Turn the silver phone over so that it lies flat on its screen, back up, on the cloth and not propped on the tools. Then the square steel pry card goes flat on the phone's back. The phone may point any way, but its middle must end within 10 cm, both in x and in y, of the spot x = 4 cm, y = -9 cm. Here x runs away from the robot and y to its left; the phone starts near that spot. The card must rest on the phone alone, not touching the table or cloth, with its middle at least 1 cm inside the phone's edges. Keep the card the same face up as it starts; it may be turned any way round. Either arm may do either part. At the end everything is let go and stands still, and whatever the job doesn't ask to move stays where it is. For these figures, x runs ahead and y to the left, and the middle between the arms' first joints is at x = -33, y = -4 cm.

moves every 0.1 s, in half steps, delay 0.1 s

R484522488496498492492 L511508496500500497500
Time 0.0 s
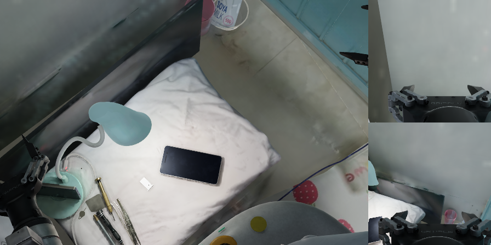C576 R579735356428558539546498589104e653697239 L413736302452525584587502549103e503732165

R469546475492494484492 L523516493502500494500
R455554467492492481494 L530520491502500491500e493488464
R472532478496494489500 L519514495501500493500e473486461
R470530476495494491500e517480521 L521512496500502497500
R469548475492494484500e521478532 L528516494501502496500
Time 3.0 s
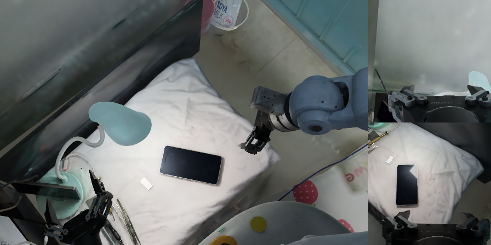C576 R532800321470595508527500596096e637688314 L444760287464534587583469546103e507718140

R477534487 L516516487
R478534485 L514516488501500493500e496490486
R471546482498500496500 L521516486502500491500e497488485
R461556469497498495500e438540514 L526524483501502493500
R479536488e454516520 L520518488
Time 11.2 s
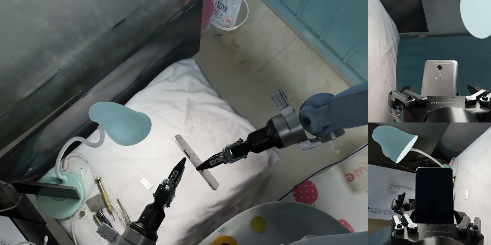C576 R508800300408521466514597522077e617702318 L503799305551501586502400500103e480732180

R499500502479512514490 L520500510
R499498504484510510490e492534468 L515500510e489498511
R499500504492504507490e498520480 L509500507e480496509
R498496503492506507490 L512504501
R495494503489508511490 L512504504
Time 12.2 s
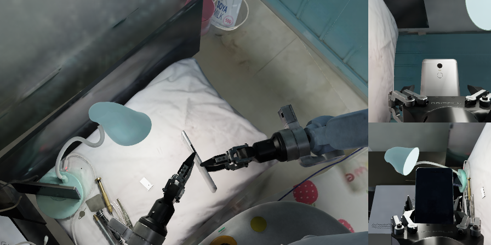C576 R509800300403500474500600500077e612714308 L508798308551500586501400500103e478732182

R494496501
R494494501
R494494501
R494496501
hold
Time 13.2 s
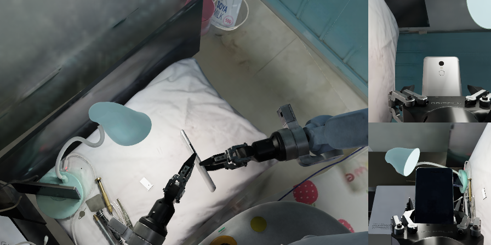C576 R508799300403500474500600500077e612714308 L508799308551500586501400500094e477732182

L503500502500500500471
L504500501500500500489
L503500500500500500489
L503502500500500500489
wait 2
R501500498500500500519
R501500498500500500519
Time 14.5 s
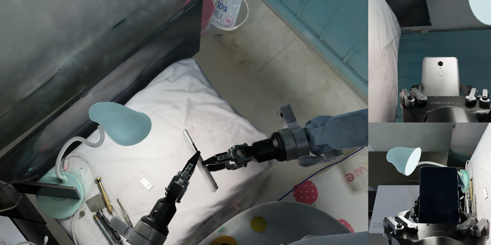C576 R509799300403499474499600500095e613714308 L510800309554506584510400501077e475731181

R540500514 L474538500489508540490
R540500511 L474538497489506540490
R537502509e526494490 L492518507493508535490
R537500509e529494490 L494518508493510535490
R533498513 L489520507493510535490
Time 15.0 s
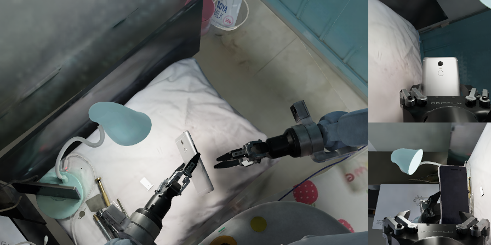C576 R518797302403499474499600500096e617712307 L505811308552535578544411510077e468729179

R531496512 L488520509493510535490
R533496510 L489522507493508535490
R531496509 L489522507493508535490
R529496508 L491522505491510534490
R528494507 L489522507491510534490
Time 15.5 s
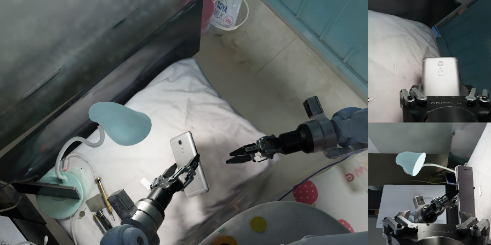C576 R525795304403499474499600500096e621710307 L503820309543557570571431512077e466728180

R528496507e525492491 L489522507491508537490
R528496507e523492490 L495522506493510535490
R524494511 L498518509492510532490
R524494509 L491520508492508532490
R521494506 L494518508493508528490
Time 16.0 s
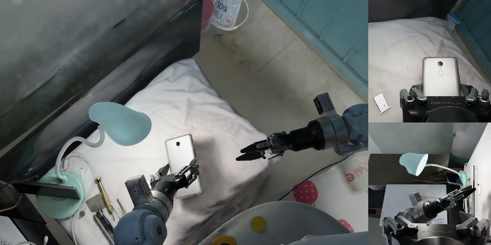C576 R531793305403499474499600500096e625707307 L500828310525575561592461510077e466728185

R519496505 L495520506493508528490
R519496505 L492520507492506529490
R516498505 L493522505492506529490
R516498505 L493522505493508528490e501502537
R512500504e514498488 L490522503492508527490e496498538
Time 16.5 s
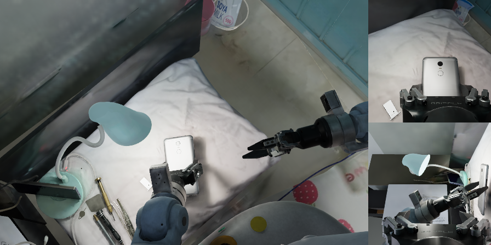C576 R534792306403499474499600500096e627706307 L498834310508584554599487506077e468730192

R510500503e514500488 L490518503494506523490
R508502506 L493514505496504518490
R506504502 L496508502497502510490
R508504503 L493506502e488494519
R508504503 L493508502e484492520
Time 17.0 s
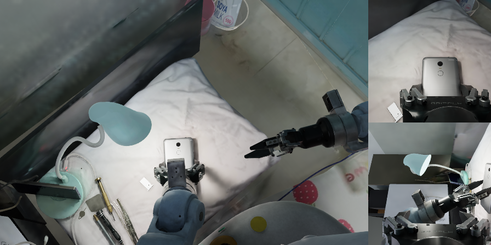C576 R534791306403498474499600500096e629706306 L498837311500586551600497504077e469730197

R506504505 L490512503499502504490
R503502502 L488514499
R503502502 L494508501
L496502502
L498500503e493496509
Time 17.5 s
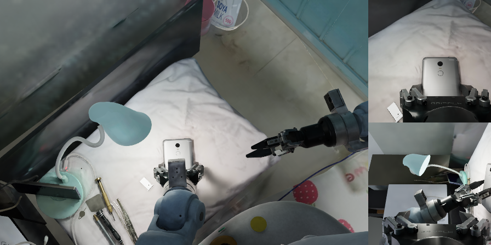C576 R535791306403499474499600500096e629705306 L497839310499586551600499504077e467729199

L498500503e493496509
L494500501
L494500501
L496500499
hold
hold
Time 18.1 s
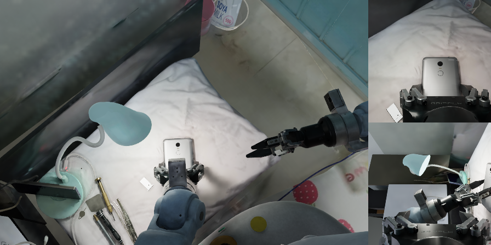C576 R535791306403499474499600500096e629705306 L497839311499586551600499503077e467729200

hold
hold
hold
L500498500499500502514
L502498501499500502512
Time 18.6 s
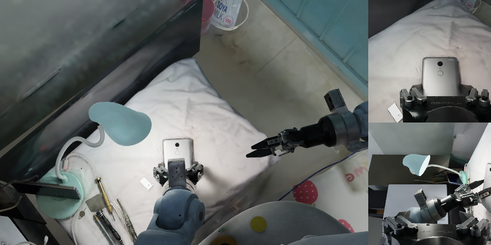C576 R535791306403499475499600500096e629705306 L496839310499586551600500504078e466729200

L503498502500500500509
hold
L491462493504488501500e485494480
L478424485508476503500e482494455
L466442476508480503500
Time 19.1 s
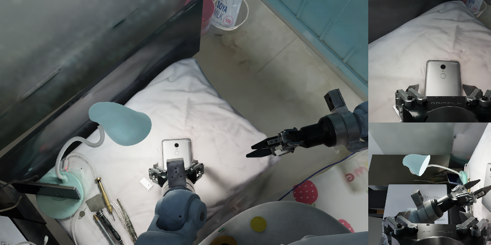C576 R535791306403499475499600500096e629705306 L493832309492585552599502513087e465728196

L458476467507484501500
L438496459504482501500
L441500459504482501500
L441496461506484502500
L441500459503484502500
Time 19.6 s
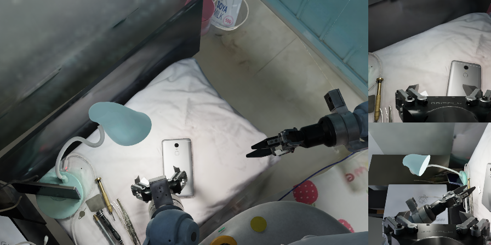C576 R535791306403499475499600500096e629705306 L480828301484581556596501527087e461726185

L438498459503484502500
L439496462504482501500
L440500460503482502500
L440502460505484504500
L440502460504484501500e507494459
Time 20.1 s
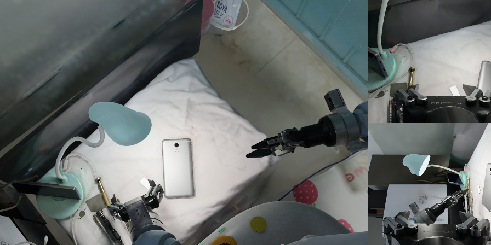C576 R535791306403499475499600500096e629705306 L464827292473578556591501542087e459724175

L443504463503486502500e509494463
L465502477502490501500
L471510485502492501500
L467514490502492501500
L469518488499494502500
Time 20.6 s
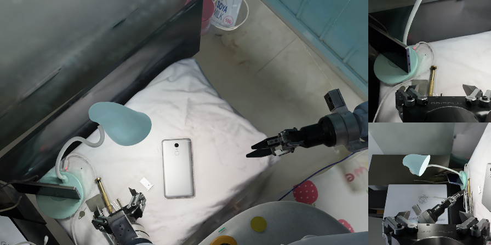C576 R535791306403499475499600500096e629705306 L453829286467577555587501550087e460723170

L476516491500496500500
L481512495502496501500
L481508495
L485508496500496500500
L484506498
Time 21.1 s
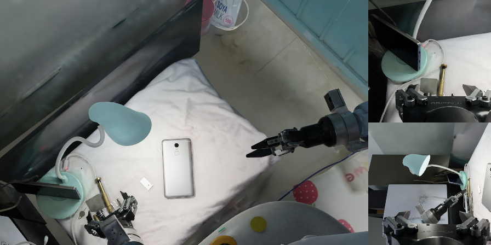C576 R535791306403499475499600500096e629705306 L449832285466576555585501553087e460723170

L484508498502496501500
L487506497
L492504497
hold
hold
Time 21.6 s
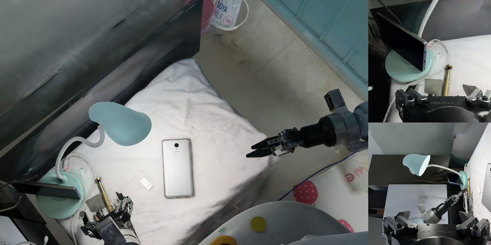C576 R535791306403499475499600500096e629705306 L447832285464576555584501554087e460723170

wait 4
L496502499500506500461
L490504497500512500461
L484504495500510500471
L485504496500506500490
L488506499500506500500
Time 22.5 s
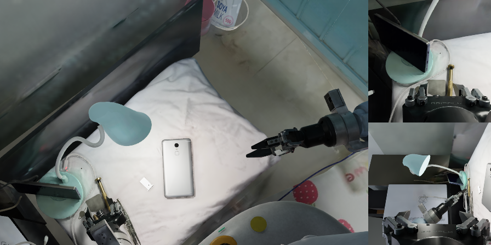C576 R535791306403499475499600500096e629705306 L445833284469576557588500548049e458721170

L490504497
L488506496
L493510499
L493510499
L499510502
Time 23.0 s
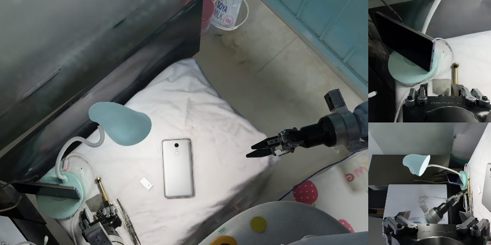C576 R535791306403499475499600500096e629705306 L443835283469576557588500547049e457721170

L500512503
L503512502
L500508503
L502506504
L502506504
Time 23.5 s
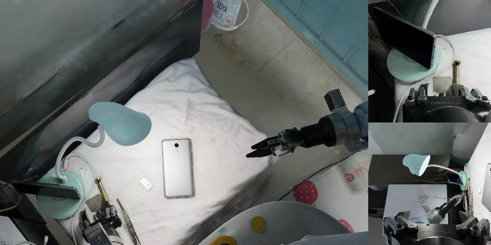C576 R535791306403499475499600500096e629705306 L443838283469576558588500547049e458722171

L503506502
L503508500
L503510500
L500500500
L500500500500500500500
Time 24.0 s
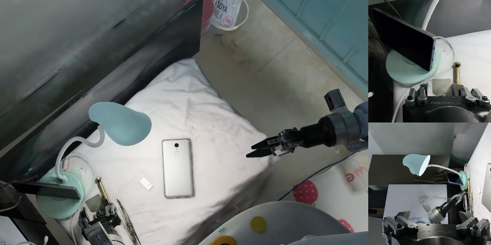C576 R535791306403499475499600500096e629705306 L442838285469575558588500547049e458722172

hold
hold
L503502500
L503502500
L503502500500500500483
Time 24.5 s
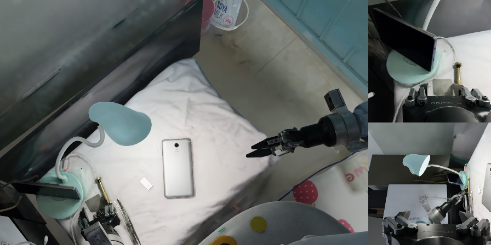C576 R535791306403499475499600500096e629705306 L442838285469575559588500547047e458722172

L503502500500500500483
L501502498500500500488
L500502497500500500494
L498502499500500500494
L498502499498500499494
L498466499497500500504
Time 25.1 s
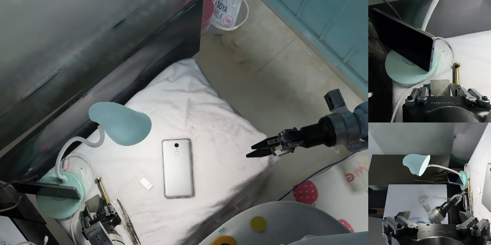C576 R535791306403499475499600500096e629705306 L442838285469575559588499547039e457721171

L498430499
L500442510
L503474512
L502494504
L499496504
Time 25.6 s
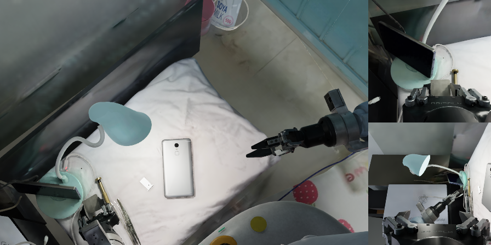C576 R535791306403499475499600500096e629705306 L443830284469575558588500547039e455719169

L499496504
L499496504
L499496504
L498496503
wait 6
L529500512500508500500
L555502523500514500500
L578502531501518498500
L557502522501514498500
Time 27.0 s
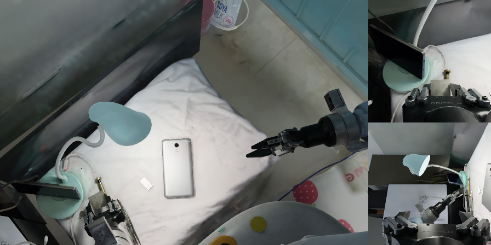C576 R535791306403499475499600500096e629705306 L452830289474575561592500540039e456720171

L551502520501514498500
L561502526500516500500
L576504530500518500500
L554502519500512500500
L549504518500512500500e517512508
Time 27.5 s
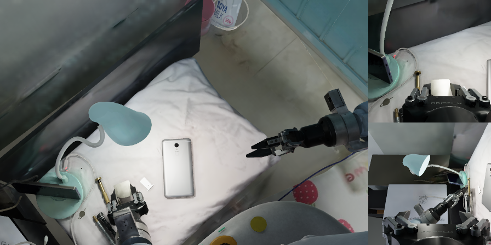C576 R535791306403499475499600500096e629705306 L464830294481575563596500529039e458722174

L561502526500516500500e520514513
L577504528500518497500
L552504515498512499500
L548502517500512500500
L560502524500518500500
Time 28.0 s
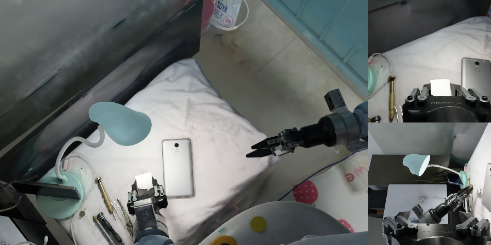C576 R535791306403499475499600500096e629705306 L477830299488575565598500518039e461725178

L573504527500518500500
L551502520500512500500
L540512514500508500500
L531518512
L535518510498504499500
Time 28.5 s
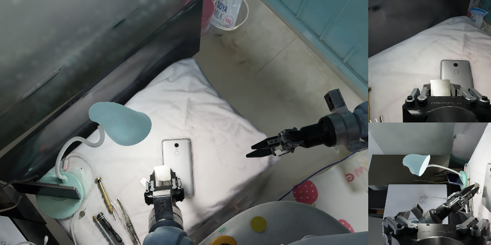C576 R535791306403499475499600500096e629705306 L489831304494575566600500508039e463727183

L529514508
L522512507500504500500e519510508
L521510506
L517512501
L516510502
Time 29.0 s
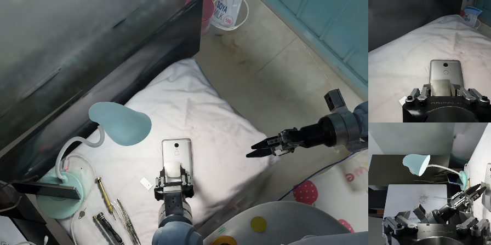C576 R535791306403499475499600500096e629705306 L494834306496575566600500506039e467729186

L518508504
L519510502500504500500
L516508500
L508504499
L504500501
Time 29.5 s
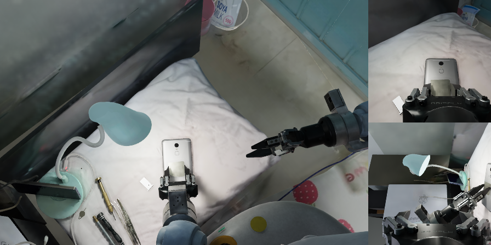C576 R535791306403499475499600500096e629705306 L496835307497575566600500505039e468730187

L506500502
L507500501
L507500501
L504500501
hold
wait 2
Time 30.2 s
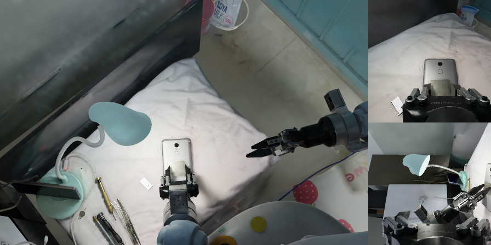C576 R535791306403499475499600500096e629705306 L497835307497575566600500505039e468730187

hold
L500500500500500500516
L500500500500500500516
L500500500500500500512
hold
L500456490
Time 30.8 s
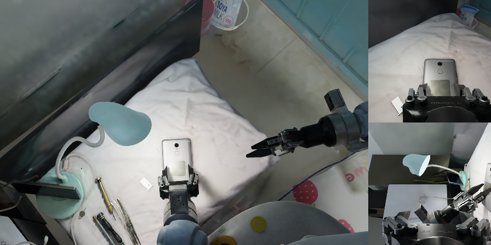C576 R535791306403499475499600500096e629705306 L497834307497575566600500505054e466728184

L502414478
L505392471
L510388465
L507430478
L505474497
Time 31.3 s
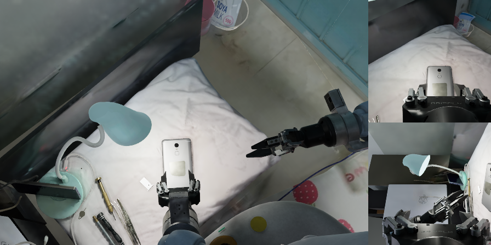C576 R535791306403499475499600500096e629705306 L497814300497575566600500504054e462725176

L498498499
L498500496
L498502496
L495502496
L497500498
L498500499
hold
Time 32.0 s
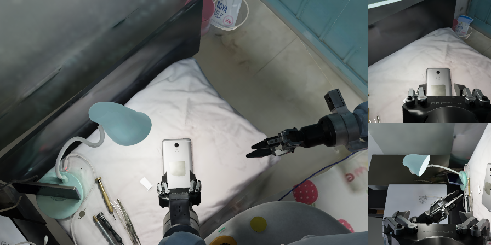C576 R535791306403499475499600500096e629705306 L497814300497575566600500505054e461724175

hold
hold
hold
hold
hold
